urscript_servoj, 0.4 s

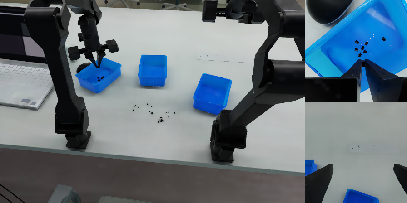R joints 0 70 74 -45 1 0, 351 -232 281, 76 -2 -65, -1 -100 1, 86. L joints 4 102 77 -65 0 -24, 319 251 82, 0 0 -100, 46 -89 0, 4. Camera -341 -42 557, 70 6 -71, 10 -100 1
servoj([-0.0001, 1.2169, 1.2952, -0.7853, 0.0158, -0.0027]) # right
rq_move(1) # right
servoj([0.0639, 1.7782, 1.3402, -1.1343, -0.0051, -0.4202]) # left
rq_move(244) # left

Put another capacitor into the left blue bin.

servoj([0.1222, 1.7774, 1.3408, -1.1348, -0.0047, -0.3705]) # left
rq_move(255) # left
